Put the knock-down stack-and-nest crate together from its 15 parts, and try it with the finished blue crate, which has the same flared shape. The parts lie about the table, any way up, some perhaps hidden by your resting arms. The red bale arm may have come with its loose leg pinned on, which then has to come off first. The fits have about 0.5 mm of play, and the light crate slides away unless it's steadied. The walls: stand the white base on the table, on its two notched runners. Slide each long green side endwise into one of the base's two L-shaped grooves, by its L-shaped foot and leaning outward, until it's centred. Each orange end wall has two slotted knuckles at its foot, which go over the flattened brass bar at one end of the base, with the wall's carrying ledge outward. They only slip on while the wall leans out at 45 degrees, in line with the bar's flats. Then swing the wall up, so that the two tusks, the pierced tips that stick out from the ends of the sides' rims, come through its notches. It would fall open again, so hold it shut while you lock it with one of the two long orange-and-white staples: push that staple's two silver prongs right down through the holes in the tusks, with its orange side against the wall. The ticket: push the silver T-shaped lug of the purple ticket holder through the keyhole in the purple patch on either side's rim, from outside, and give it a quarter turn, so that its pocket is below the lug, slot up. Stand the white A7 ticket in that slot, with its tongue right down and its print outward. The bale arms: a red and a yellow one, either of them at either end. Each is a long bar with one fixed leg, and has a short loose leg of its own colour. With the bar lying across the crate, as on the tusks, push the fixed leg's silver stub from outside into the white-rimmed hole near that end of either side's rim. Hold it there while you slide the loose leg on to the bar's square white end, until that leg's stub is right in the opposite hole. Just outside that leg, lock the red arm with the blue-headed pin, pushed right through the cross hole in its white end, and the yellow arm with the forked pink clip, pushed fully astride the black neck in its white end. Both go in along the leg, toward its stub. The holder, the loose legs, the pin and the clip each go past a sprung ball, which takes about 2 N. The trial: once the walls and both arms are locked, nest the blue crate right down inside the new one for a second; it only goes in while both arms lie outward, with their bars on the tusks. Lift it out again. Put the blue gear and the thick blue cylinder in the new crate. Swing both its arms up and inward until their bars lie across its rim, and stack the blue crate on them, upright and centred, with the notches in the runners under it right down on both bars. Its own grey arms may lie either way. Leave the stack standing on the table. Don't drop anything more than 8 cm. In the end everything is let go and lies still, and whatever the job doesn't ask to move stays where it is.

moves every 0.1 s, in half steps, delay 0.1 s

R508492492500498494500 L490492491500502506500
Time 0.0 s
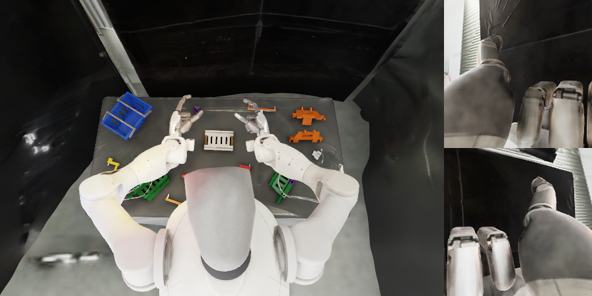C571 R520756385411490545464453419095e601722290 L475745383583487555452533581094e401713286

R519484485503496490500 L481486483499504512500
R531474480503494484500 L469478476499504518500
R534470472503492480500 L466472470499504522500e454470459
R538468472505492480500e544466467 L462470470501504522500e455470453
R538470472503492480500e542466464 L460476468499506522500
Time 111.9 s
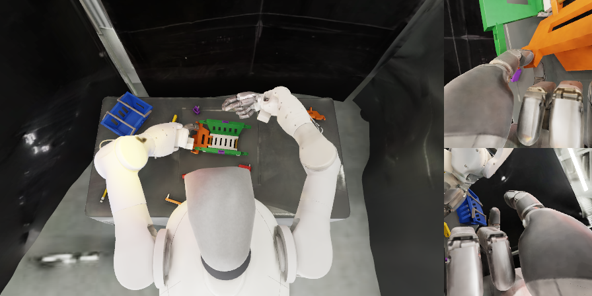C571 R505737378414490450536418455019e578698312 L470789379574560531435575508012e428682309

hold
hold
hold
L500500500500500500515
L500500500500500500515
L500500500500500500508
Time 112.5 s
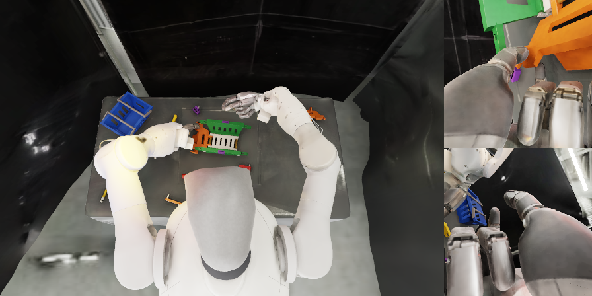C571 R505737378414490450536418455019e578698312 L470789379574560530435575508022e428682309

hold
hold
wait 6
R496506494508496498500 L492490498
R493512490516490495500 L484480495
R487522481531480490500 L478470493
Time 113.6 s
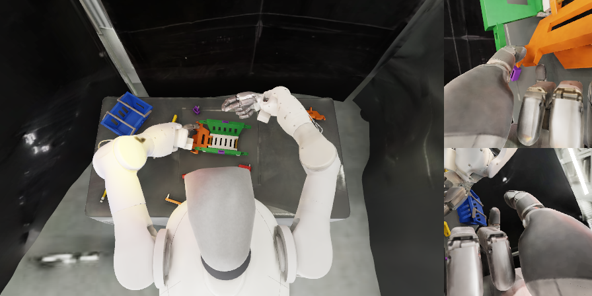C571 R504738377415494447536420452019e578698312 L469787378574560530435575508026e427681309

R483530477545474487500 L477468491
R485532477549472485505 L478472495
R489534481551470485505 L484480495
R499536488551470483505 L490488495
R506536494551470481500 L494492498
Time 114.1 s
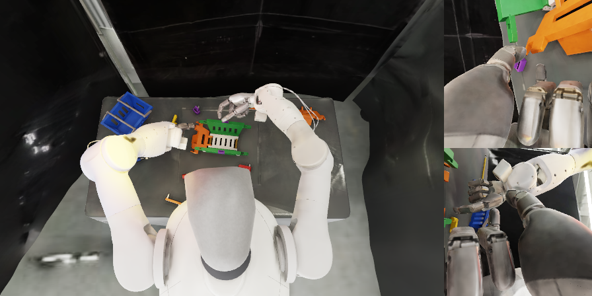C571 R501748372433532433541440431023e573697314 L464781376574560531435575509026e422675306

R510536497553470479500 L496496500
R508538496553470479500
R510536497551470479500e514486497
R510536497551470479500e520488495
R518530505551472481500
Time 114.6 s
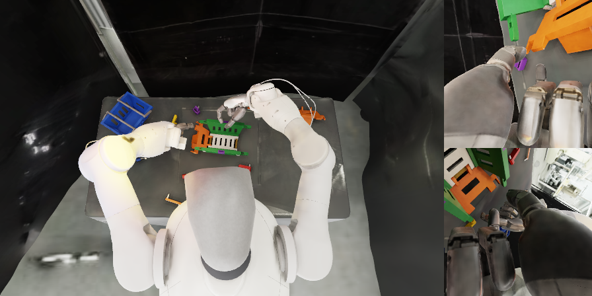C571 R504760370466579448556472422025e573691314 L464780376574560530435575509026e422674306

R525524510549472481500
R541512520551474481500
R554504531553476481500
R560500538555476479500
R562498538555476479500
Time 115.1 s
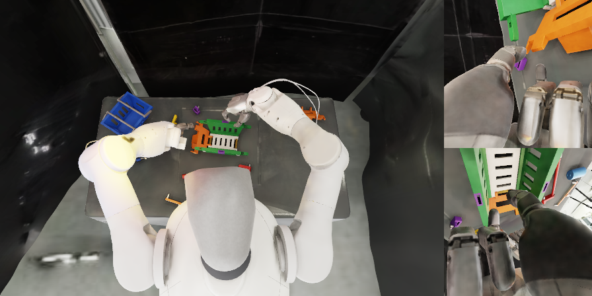C571 R514764375491598484571496429025e578683312 L464780376574560530435575508026e422674306

R562498540555476481500
R562500540553476479500
R560510536549478481500
R556518533545480485500
R556546535539482488500
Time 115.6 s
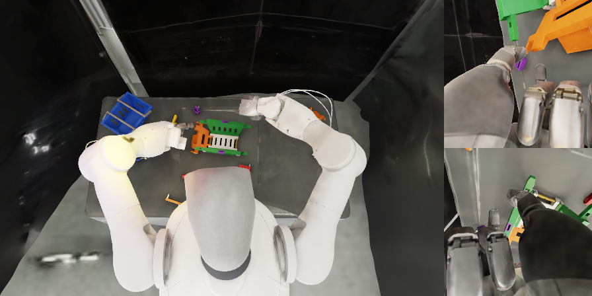C571 R533766387508592539587513452025e585679309 L464780376574560530435575508026e422674306

R558570538537484490500
R556582533531486490500
R552578533529486492500
R539564524522488493500
R529550516516492495500
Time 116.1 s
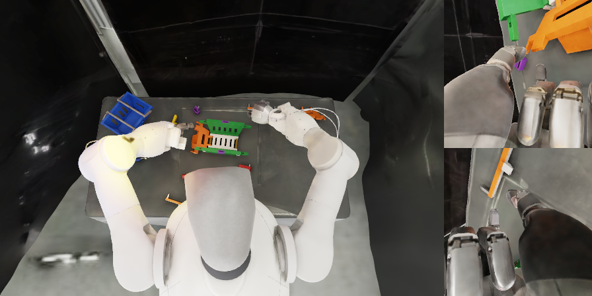C571 R547785397508575565594517469025e583690311 L464780376574560530435575508026e422674306

R517532511510494499500
R512522505504496498500e473510510
R508512506504498498500e469500510
R502506506504498498500
R502504502
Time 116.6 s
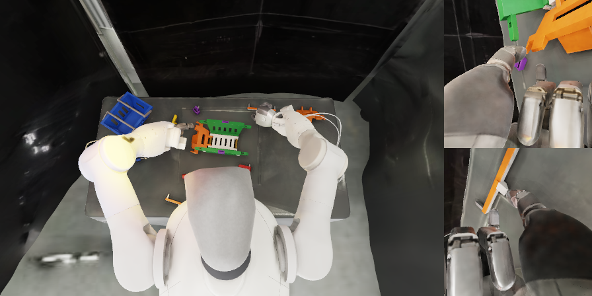C571 R551791399508571570595517473025e579695312 L464780376574560530435575508026e422674306

hold
hold
hold
R500504504
R500508508
R500510508502500500500
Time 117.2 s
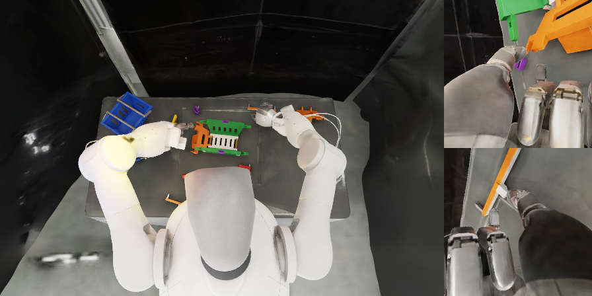C571 R551792400508570571595517473025e578697312 L464780376574560530435575508026e422674306

R500508508
R500508508e480512505
R500508508e480512505
R498506506
R500506504
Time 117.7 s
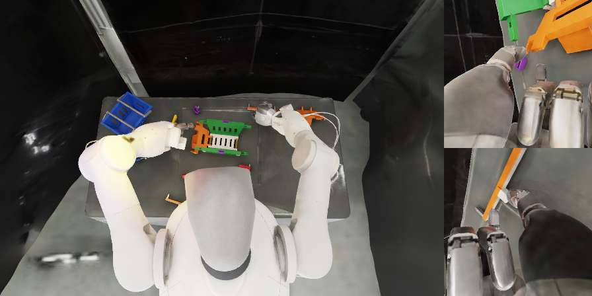C571 R551794402508570571595517473025e575701313 L464780376574560530435575508026e422674306

R500506504500498502500
R500504504
R500504502
R500504504
R500506504
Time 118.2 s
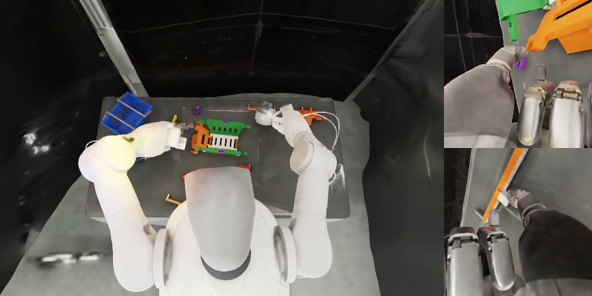C571 R551795403506570571595518474025e574704312 L464780376574560530435575508026e422674306

R500506504
R500506504
R500506504
R500506504
R498506504
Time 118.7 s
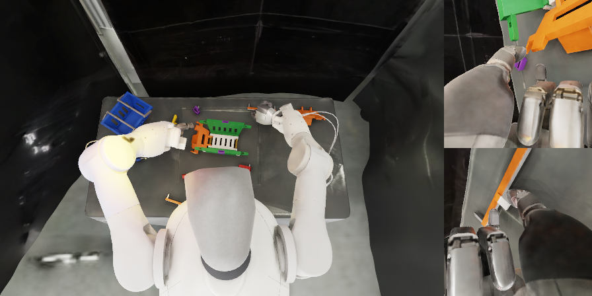C571 R551796404506570571595518474025e573707312 L464780376574560530435575508026e422674306

R498504502
hold
hold
hold
R500504500500500500490
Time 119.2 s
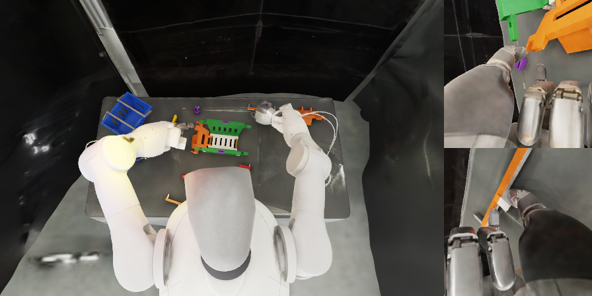C571 R551797405506570571595518474025e572709312 L464780376574560530435575508026e422674306

R500508498500500500490
R498510496500500500494
R498508498
R500504500500500500485
R500500500500500500486
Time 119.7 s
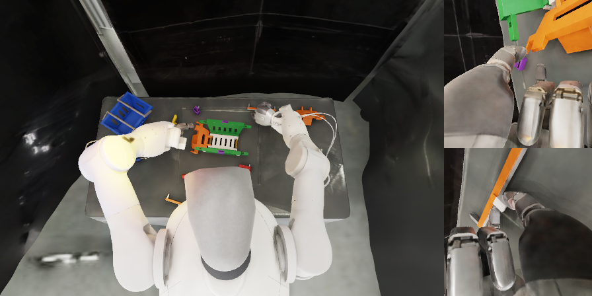C571 R551799404506570571595518474010e572710311 L464780376574560530435575508026e422674306

R500500500500500500492
R502500500500500500493
R502500500500500498493
R500488500
R500476500
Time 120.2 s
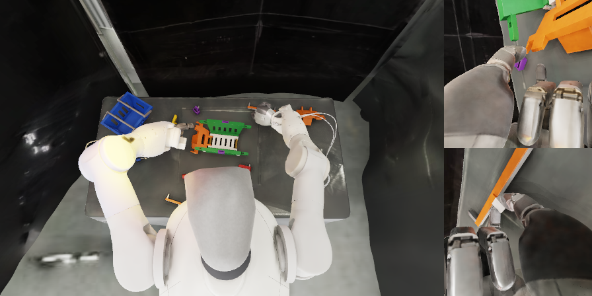C571 R550798404506570571595517474010e572709312 L464780376574560530435575508026e422674306

R502470502
R504482502
R504482502
R502476500
R502468504
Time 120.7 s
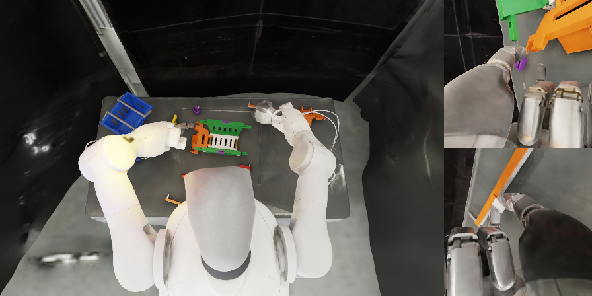C571 R551792404506570571595517474010e574702313 L464780376574560530435575508026e422674306

R502480502
R502494502
hold
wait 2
R492490494498504506493 L497500488500496492506
R483482489493508510493 L493502476501494482506
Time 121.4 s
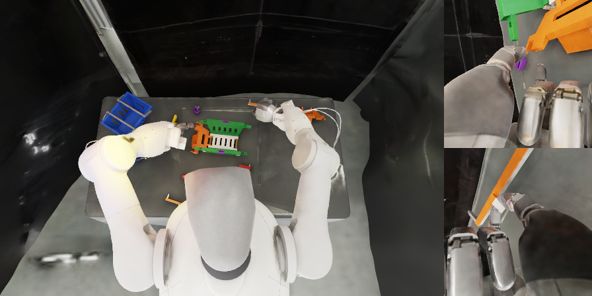C571 R550789403506571570595519473010e576697313 L463780375575558531437577508029e419675304

R469464486487516517493 L487504457502490466509
R457454477482522525493 L482504441503486454507
R444438473478528533493 L474506434501484450509
R432428466474532538493 L474504432503484446507
R428422464473534542493 L476504434503484448509
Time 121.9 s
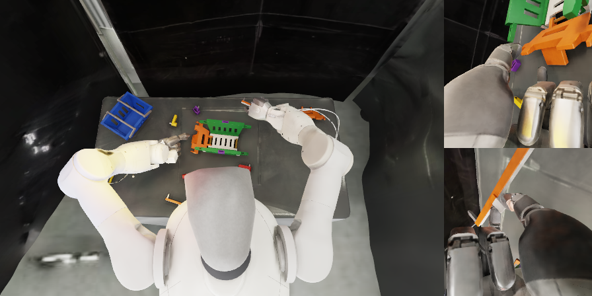C571 R536775396500584555578534448010e581685311 L459781359588522542474596505041e404682296

R428422462471534542493 L478506439503486452507
R428424462470534540493 L491508457502490464500
R426428462471534542493 L500510472499492476500
R432450464474532538493 L516508495501494486500
R436472466474530536493 L527512510
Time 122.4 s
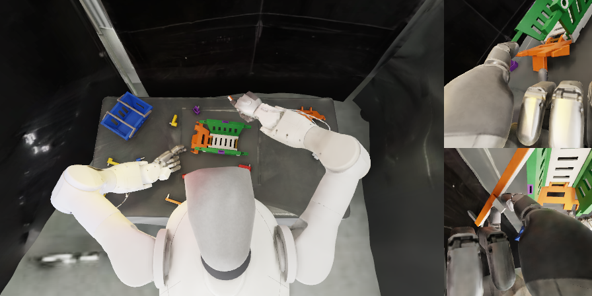C571 R517758387481592535543540419010e587677308 L457782350587495549503600506047e396690289

R432494464474532538493 L531510516
R428512460470534540493 L527510516e513518511
R424518457469534542493 L519506511e506514504
R422520457469534542493 L512506505
R422520457469534542493 L506502502
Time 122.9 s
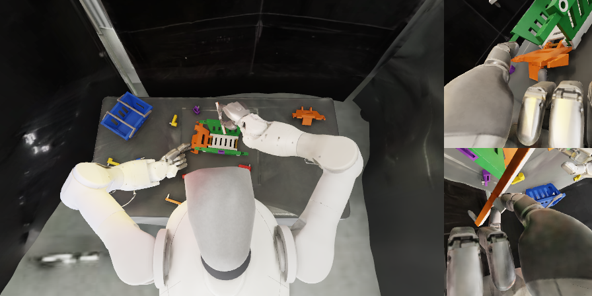C571 R498758376454586520501523403010e587684309 L464784353586494550504600506047e399694291

R422518457471534542493
R434520464476528535493
R448522471480522527493e465528512
R467524482487514517493e469514510
R483524491493506510493
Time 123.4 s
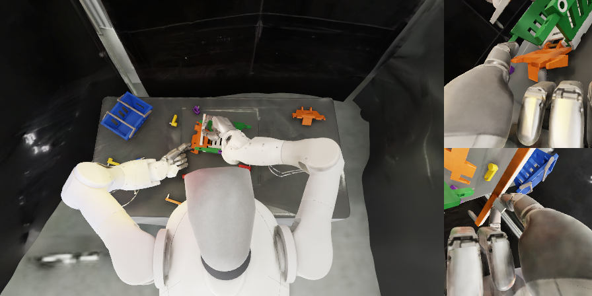C571 R480763367432571517471495405010e580696312 L464785353586494550504600506047e400695292

R492518496
R496512498
R498504500
Re494490504
Re494490504
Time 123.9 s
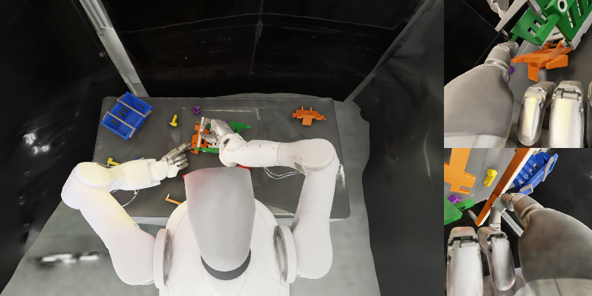C571 R479767366431570517469492405010e577699312 L464785353586494550504600506047e400695292

hold
hold
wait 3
L502492498498500496500
L506484498496500492500
L508482500496498492500
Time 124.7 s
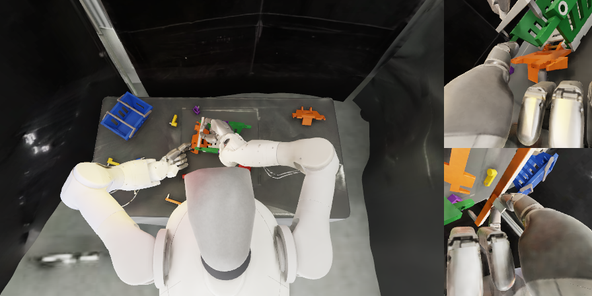C571 R479766366431570517469493405010e577697313 L465783353586492550507600504047e399694291

L508482500496498492500
L510484501499500490500
L514484501499500490500
L516488499497498490500
L516488499497498490500
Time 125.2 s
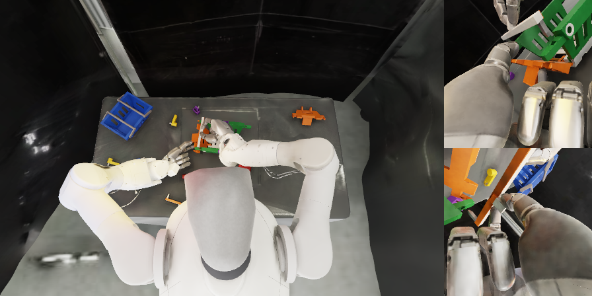C571 R479766366431570517469493405010e577697313 L467779353585486552514599502047e398694291

L512492499496500494500
L508496500498500496500
L506496500498500496500
L506496498498500496500
L508496498500500496500
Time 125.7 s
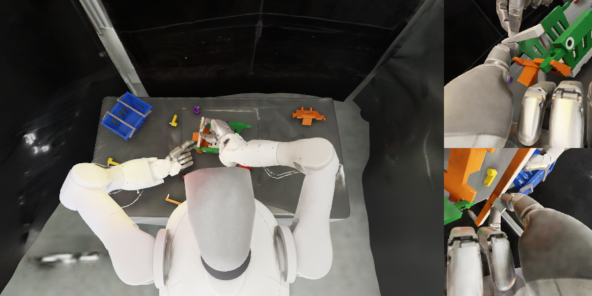C571 R479766366431570517469493405010e577697313 L470777353583483553520598500047e399694291

L506498500
L506498500498500496500
L506498500498498494500
L506498498
L508498498498500496500
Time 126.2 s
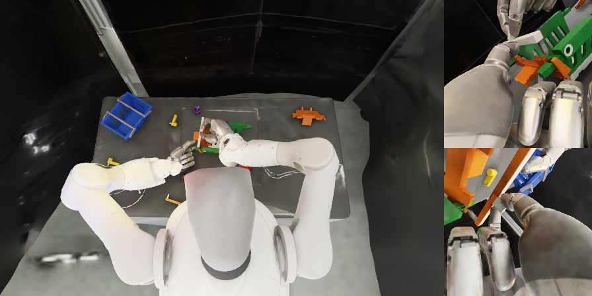C571 R479766366431570517469493405010e577697313 L472776353582480553524597500047e399695291

L508498500
L506498500498500496500
hold
hold
hold
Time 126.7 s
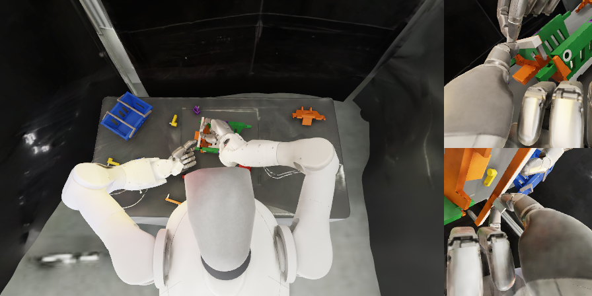C571 R479766366431570517469493405010e577697313 L473776353582479554526596498047e399695291

hold
L502500498
L504498498
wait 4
R502504500502500498493
R502508500502498498493
R502508500502498498493
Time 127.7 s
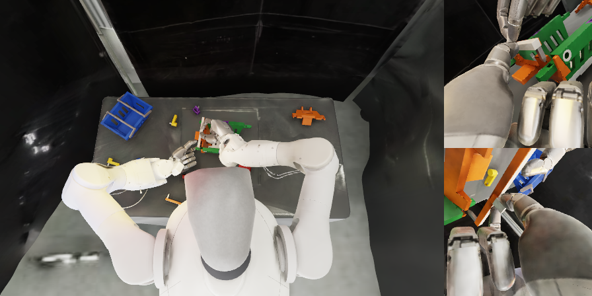C571 R479767367431570517470494405010e577697313 L473776353582479554526596498047e399695291

R502508498502498496493
R502504500
R500502500
Re494490504
Re494490502
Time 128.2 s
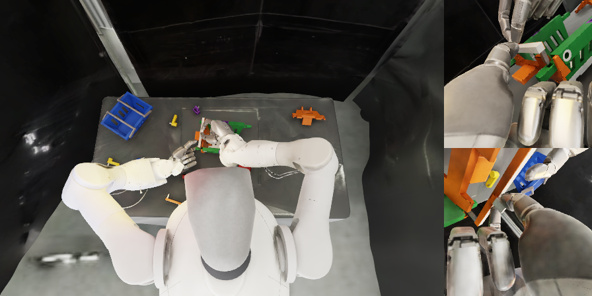C571 R479768366432571517471495405010e576697313 L473776353582479554526596498047e399695291

hold
hold
hold
hold
hold
hold
